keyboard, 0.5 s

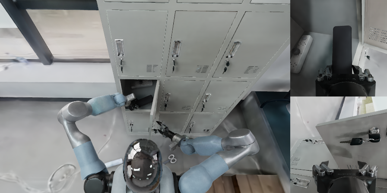R 98 1199 545, -62 39 68, -18 -92 35, 88. L -46 1173 732, 44 80 41, 33 28 -90, 60. Camera 1778, 0 83 56, 100 0 0

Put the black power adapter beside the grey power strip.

L> d3 f26 w46 i14 e9 j20 x41
